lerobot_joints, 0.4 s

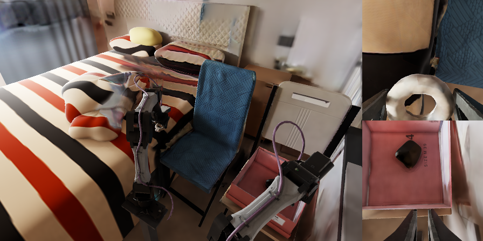R joints -27 58 74 -71 -10 -14, 224 -310 301, 59 -10 -80, -17 -98 -1, 10. L joints 26 103 100 -74 6 21, 351 381 216, 25 0 -97, 7 -100 2, 60. Camera -329 -175 911, 68 42 -60, 52 -85 0
{"right_j1.pos": -27.1, "right_j2.pos": 57.8, "right_j3.pos": 74.2, "right_j4.pos": -71.0, "right_j5.pos": -10.2, "right_j6.pos": -13.5, "right_grip.pos": 11, "left_j1.pos": 26.3, "left_j2.pos": 103.0, "left_j3.pos": 100.1, "left_j4.pos": -74.1, "left_j5.pos": 6.5, "left_j6.pos": 21.4, "left_grip.pos": 67}

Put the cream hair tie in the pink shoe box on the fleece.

{"right_j1.pos": -27.1, "right_j2.pos": 57.8, "right_j3.pos": 74.2, "right_j4.pos": -71.0, "right_j5.pos": -10.2, "right_j6.pos": -13.5, "right_grip.pos": 10, "left_j1.pos": 17.4, "left_j2.pos": 94.8, "left_j3.pos": 93.5, "left_j4.pos": -71.9, "left_j5.pos": 5.5, "left_j6.pos": 16.0, "left_grip.pos": 62}
